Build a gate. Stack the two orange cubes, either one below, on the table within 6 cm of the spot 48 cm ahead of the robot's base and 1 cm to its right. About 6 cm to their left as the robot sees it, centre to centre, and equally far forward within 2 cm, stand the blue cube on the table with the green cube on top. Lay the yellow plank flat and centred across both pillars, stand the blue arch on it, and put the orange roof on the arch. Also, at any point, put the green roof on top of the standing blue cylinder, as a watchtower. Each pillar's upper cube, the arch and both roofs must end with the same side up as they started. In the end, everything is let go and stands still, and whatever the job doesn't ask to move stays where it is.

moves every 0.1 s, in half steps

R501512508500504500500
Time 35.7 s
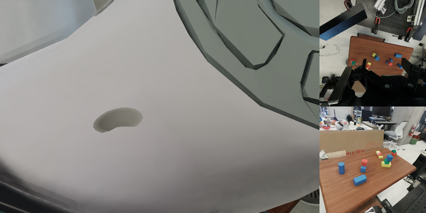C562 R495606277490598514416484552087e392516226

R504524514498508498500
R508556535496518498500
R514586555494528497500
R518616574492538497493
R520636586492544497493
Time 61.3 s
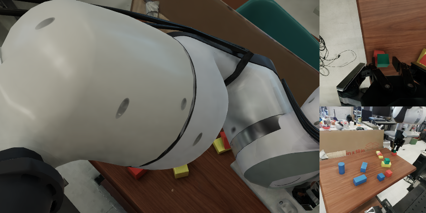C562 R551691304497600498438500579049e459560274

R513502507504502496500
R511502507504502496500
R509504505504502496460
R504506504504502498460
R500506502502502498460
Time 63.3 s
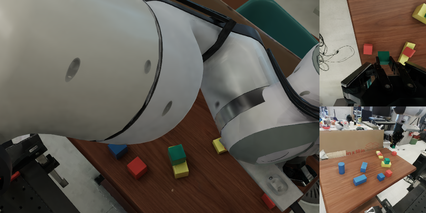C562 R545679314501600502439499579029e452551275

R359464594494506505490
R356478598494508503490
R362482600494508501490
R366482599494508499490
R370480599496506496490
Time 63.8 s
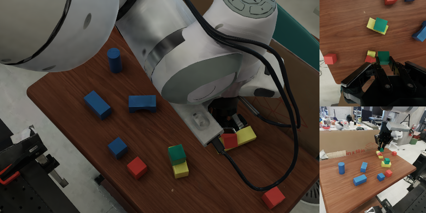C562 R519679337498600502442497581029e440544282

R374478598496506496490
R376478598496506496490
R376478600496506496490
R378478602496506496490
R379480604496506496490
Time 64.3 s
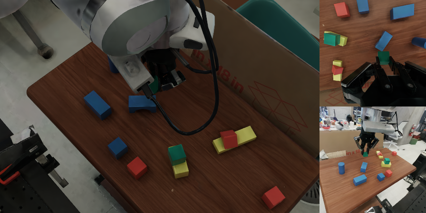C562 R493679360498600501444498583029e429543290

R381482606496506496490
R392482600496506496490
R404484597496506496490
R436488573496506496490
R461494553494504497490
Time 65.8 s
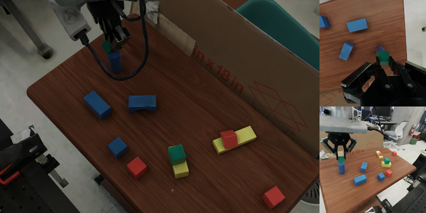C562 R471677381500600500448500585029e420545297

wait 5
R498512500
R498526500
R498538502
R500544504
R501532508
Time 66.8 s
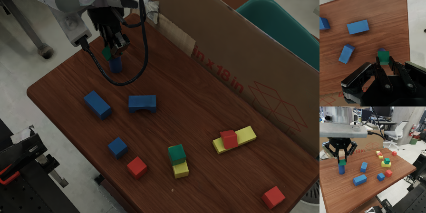C562 R470681380499600497448502585029e420547299

R503520512
R502508514506500499490
R502502514506500499490
R501502510506500499490
R501504510
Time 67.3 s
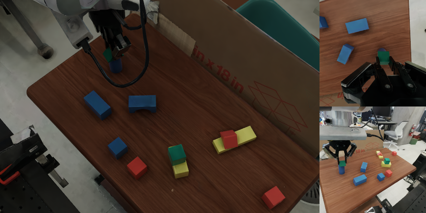C562 R471683380499600498448502585029e421548300

R499504508
R498504504
R496502502502500502520
R496502500502500502520
R496502498500500502520
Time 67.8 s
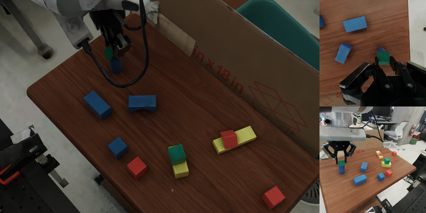C562 R471683381500600500448500585040e421548300

R498500498500500500513
R498498498500500500505
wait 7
R495474489
R490452481
R501424472
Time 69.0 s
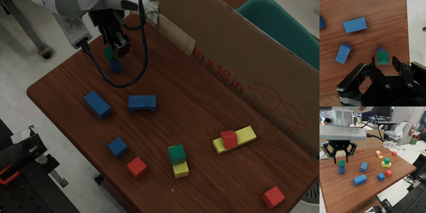C562 R471682381499600500448500586049e421547299

R514402462
R545418433
R570440406
R597470379
R616488365494498503500
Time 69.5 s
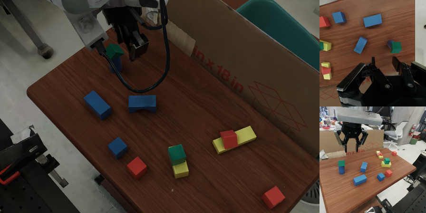C562 R483670369501600501448500585049e422539290

R623496360
R624498364
R621500370
R621504374
R621514376
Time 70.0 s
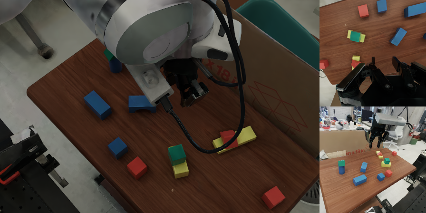C562 R508671343500600500448501585049e431538283

R623528378
R628544381
R636558384500496500500
R643566388
R647570391
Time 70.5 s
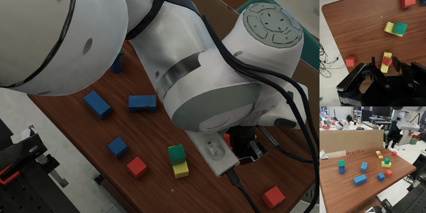C562 R527676320500600500447500585049e441542278

R642568400
R635564409
R608552438
R582542463
R549528491
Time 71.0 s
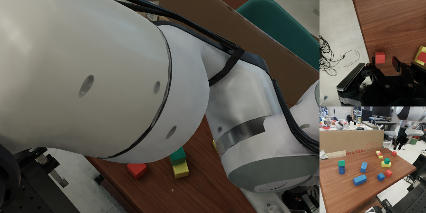C562 R549685301502600499447501585049e454553274

R527516507
R513508513
R509504511501498506500
R507504505501500506500
R508506503
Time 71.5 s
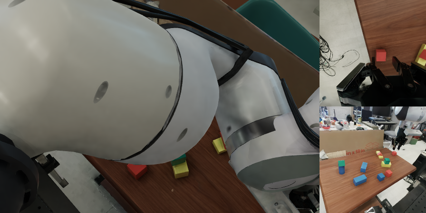C562 R551687302501600500446501584049e456556274

R508506499
R504506500
hold
hold
hold
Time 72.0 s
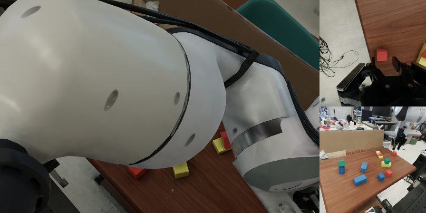C562 R552688302500600500446500584049e457557274

R498496500
R498496498
R498496498
R498496498
R498496498
R498496498
R498496498
R498496498
R498496498
R498498498
R498498498
R498498498
R498498498
R498498498
R496500496
R496500496
R496500498
R498500498
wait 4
R508522503
R515542506
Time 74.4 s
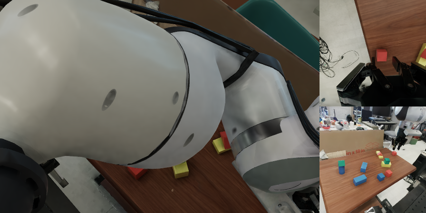C562 R552687301499600500447500584049e457557274

R508560503
R504574502
R511562505
R515544508
R519526512
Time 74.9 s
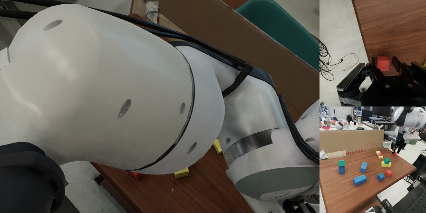C562 R549695300497600498447500585049e459561275

R522516514504498496500
R522514516504498496500
R522514514
R519514512504500496460
R515514506502500498460
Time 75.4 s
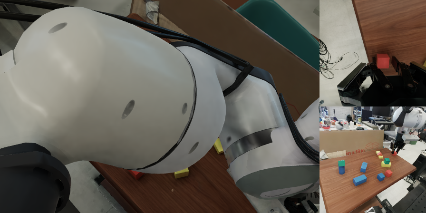C562 R551696302499600500446500584041e459562275

R508510501502500498460
R506504499500500500463
R502500500500500500471
R498500500500500500471
R496500498500500500471
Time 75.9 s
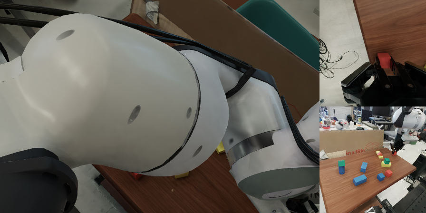C562 R553697302500600500446500584029e460563275

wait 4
R487478495
R479454492
R465412496
R452372499500498500490
R413356510498494502490
R375358516496492502490
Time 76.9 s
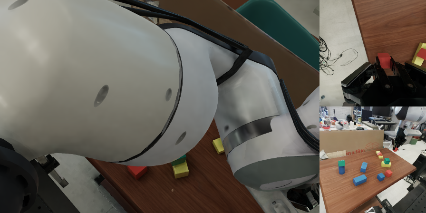C562 R549684304502600502445499584029e454553274

R333396518494490505490
R307432519492490505490
R297464516492492503490
R298480514494492501490
R302484512496492498490
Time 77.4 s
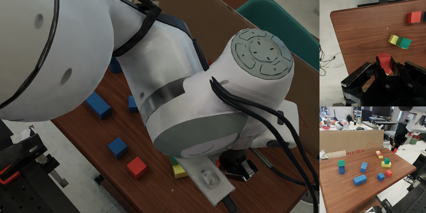C562 R519676313499600501438498579029e438537273

R306484513496492498490
R320500514498494496490
R331518515498494496490
R370532506
R405538500
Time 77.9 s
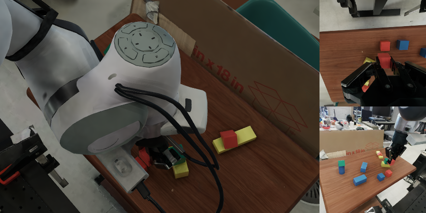C562 R491680318499600501434499575029e428530273

R449524494
R477508490
R493500491
R495496492
R495496494
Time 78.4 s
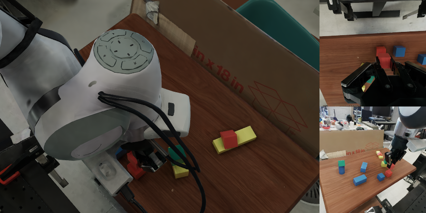C562 R485684318499600501433499574029e427530274

R495496492
R495496494
R497496494
R498494496
R498494498
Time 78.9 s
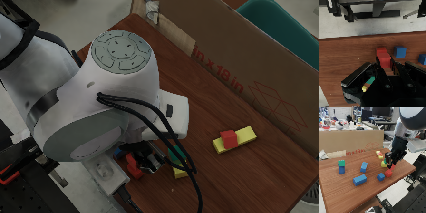C562 R485684317500600500434500576029e427530274

R498494498
R498494500
R500496498
hold
hold
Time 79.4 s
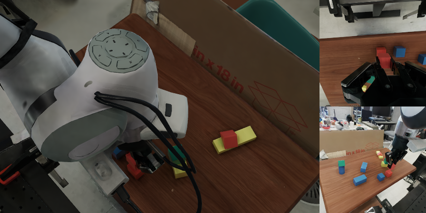C562 R485683317500600500434500576029e426530274

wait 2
R498514500
R496528498
R498540500
R500548502
R503544506
R503534508
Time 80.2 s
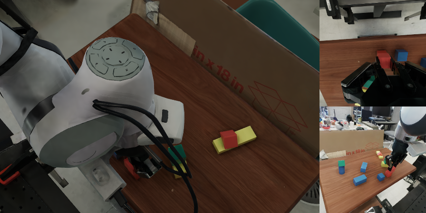C562 R484687316501600499434501575029e427531275

R505524510
R507516509
R509514511
R509514511
R509514509
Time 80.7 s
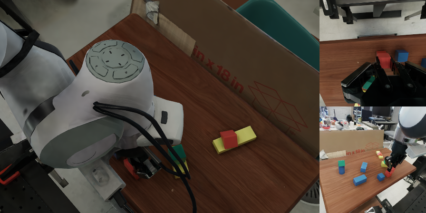C562 R484688316500600499435501576029e428532276

R507512505
R506508503500496502520
R502504502500496502520
R500500500500498502520
R498500498500498502514
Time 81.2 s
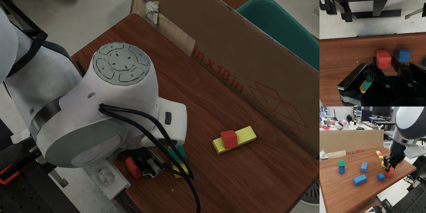C562 R485690317500600500434500575044e430533277

R498498498500500500505
R498496498
R498496498
R498496498
R498496498
R498496498
R498496498
R498496498
R491474493
R485450488
R487430487
R489416489498504502500
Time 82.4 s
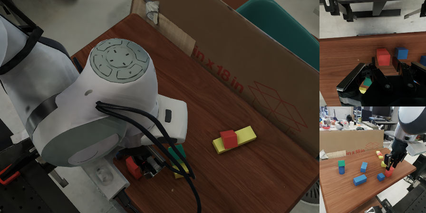C562 R485685317500600501434500575049e428531275

R518434498498518502500
R547458505496534502500
R582484513496552502500
R609502522494564503500
R604516527496556502500
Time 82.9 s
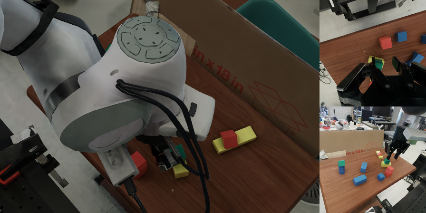C562 R496676319501600502455498589049e426529272

R589526526494546503500
R555528520494528503500
R532524513494518503500
R515518506496510502500
R506512503496506502500
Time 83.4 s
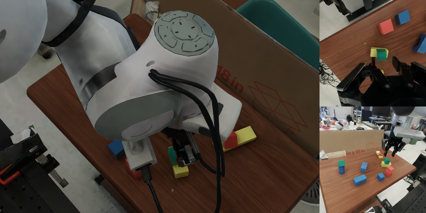C562 R504679321501600501467499594049e431534277

R504508502496506502500
R504506502496506502500
R504506502
R502506500
R502506500
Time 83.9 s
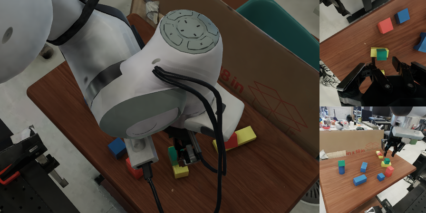C562 R505680321500600500470500595049e431535278

hold
hold
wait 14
R504518504
R509540507500496500500
R504558504
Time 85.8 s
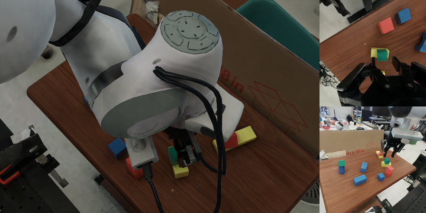C562 R505681321499600499470501595049e432536279

R500572500
R504560502
R509544505
R513526509506500497500
R513514511508500497500
